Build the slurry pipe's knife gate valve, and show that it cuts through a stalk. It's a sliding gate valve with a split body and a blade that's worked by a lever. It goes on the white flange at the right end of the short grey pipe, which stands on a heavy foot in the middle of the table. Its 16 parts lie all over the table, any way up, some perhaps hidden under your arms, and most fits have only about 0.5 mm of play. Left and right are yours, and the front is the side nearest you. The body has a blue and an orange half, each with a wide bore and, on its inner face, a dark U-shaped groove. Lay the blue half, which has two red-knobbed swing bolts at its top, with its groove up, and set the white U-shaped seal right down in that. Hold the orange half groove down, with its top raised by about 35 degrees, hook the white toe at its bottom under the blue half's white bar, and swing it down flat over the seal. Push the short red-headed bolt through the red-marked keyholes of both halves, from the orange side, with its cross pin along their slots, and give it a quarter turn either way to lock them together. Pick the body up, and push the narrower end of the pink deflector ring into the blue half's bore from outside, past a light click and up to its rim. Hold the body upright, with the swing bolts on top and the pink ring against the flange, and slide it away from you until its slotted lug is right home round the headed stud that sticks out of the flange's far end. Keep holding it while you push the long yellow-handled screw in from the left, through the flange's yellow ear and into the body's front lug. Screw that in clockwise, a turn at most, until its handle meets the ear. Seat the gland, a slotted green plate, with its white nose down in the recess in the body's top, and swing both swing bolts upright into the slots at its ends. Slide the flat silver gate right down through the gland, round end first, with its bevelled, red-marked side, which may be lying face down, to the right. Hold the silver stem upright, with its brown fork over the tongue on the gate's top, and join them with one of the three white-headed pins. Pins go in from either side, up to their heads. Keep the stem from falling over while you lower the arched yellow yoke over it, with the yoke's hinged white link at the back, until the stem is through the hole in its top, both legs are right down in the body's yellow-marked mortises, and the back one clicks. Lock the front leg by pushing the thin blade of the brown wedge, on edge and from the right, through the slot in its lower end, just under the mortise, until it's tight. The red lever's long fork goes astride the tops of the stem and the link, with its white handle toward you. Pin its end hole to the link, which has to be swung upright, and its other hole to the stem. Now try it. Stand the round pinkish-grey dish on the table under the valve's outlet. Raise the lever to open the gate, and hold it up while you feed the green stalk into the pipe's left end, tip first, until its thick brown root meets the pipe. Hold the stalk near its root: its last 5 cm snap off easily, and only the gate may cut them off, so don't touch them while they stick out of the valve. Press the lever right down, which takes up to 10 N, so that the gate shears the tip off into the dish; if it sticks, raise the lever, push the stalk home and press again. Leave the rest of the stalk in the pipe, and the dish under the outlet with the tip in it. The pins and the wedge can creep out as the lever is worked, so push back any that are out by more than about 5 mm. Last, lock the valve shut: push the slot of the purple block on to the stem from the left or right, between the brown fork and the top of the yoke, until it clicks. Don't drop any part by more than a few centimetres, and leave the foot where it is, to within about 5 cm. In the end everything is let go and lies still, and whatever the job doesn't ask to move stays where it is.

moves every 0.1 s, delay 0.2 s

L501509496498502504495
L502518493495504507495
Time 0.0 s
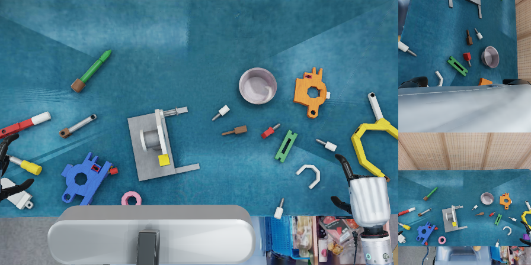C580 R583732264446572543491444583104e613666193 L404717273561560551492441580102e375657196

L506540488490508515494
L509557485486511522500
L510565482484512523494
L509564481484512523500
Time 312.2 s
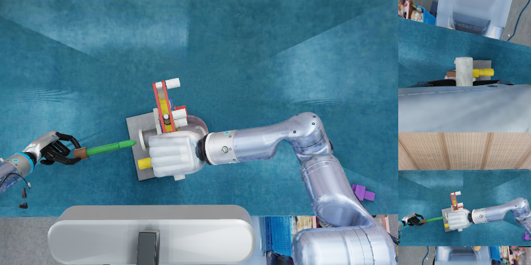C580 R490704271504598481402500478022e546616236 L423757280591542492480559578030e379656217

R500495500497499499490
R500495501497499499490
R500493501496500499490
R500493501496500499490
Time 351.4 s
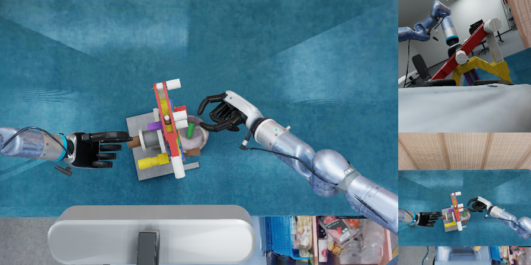C580 R505716296401498487488544589029e595649235 L459721286591500542500600501047e385668229

R508497496500499500513 L490498497500499500506
R504500499 L496499500
R502501500
hold
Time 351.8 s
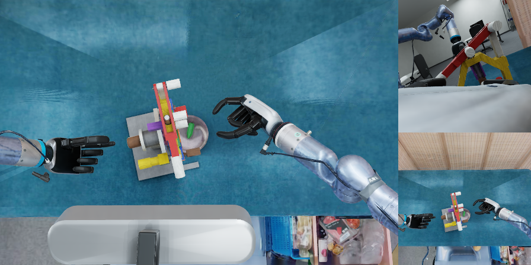C580 R513714294401498487488544589054e599646229 L451720283590500543500600500053e382667224

hold
hold
hold
hold
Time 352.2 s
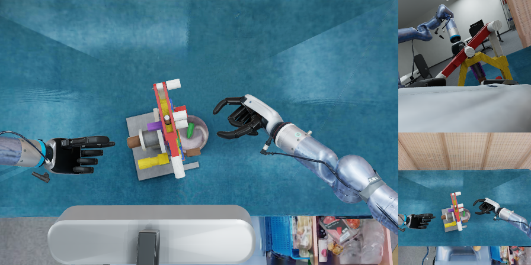C580 R513714294401499487488544589054e599646229 L451720283590500543500600500053e382667224

hold
hold
hold
hold
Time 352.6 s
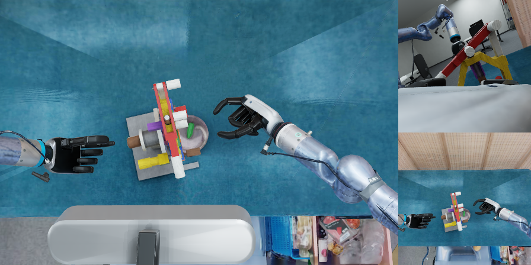C580 R513715294401499487488544589054e599646229 L450720284590500543500600500053e382667224

hold
hold
hold
hold
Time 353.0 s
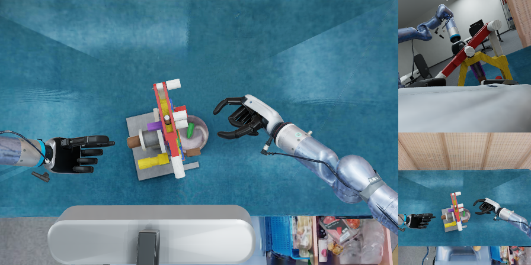C580 R513715294401499487488544589054e599646229 L450720284590500543500600500053e382667224

done
